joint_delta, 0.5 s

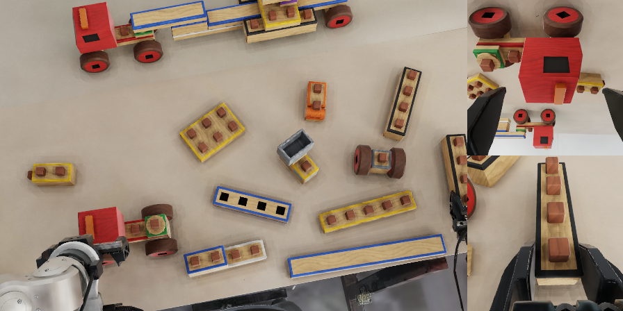R joints -20 -93 85 9 108 -44 10, 259 -383 28, 86 -5 -51, -5 -100 1, 31. L joints -120 111 -101 -37 20 -48 -60, 216 199 142, 39 -2 -92, -2 100 -3, 79. Camera 70 17 929, 31 -3 -95, -10 -100 0

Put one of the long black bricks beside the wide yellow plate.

R488415487422516522507469 L500500500500500500500501
